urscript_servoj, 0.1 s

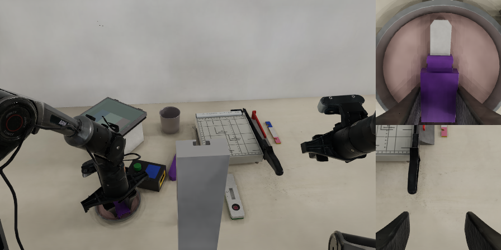R joints -19 46 -33 17 47 -28, 214 -323 160, 58 0 -81, 0 -100 0, 52. L joints -35 104 -47 0 37 -63, 236 150 -19, 0 0 -100, 50 -86 0, 31. Camera -227 20 603, 78 -7 -62, -9 -100 0
servoj([-0.3333, 0.8040, -0.5821, 0.2987, 0.8282, -0.4862]) # right
rq_move(121) # right
servoj([-0.6022, 1.8068, -0.8154, 0.0045, 0.6410, -1.0923]) # left
rq_move(177) # left

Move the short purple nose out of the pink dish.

servoj([-0.6034, 1.8068, -0.8154, 0.0045, 0.6410, -1.0956]) # left
rq_move(255) # left
